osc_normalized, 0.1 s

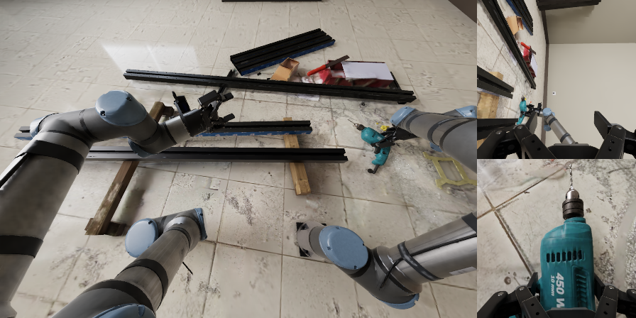R 516 -754 31, 21 28 -94, 76 -65 -3, 80. L 414 38 387, 52 -85 0, -1 0 100, 88. Camera 57 2 752, 41 3 -91, 4 -100 -2

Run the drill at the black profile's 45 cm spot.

[0.000, 0.000, -0.003, 0.000, 0.000, 0.000, 0.09, 0.000, 0.000, 0.000, 0.000, 0.000, 0.000, -1.00]
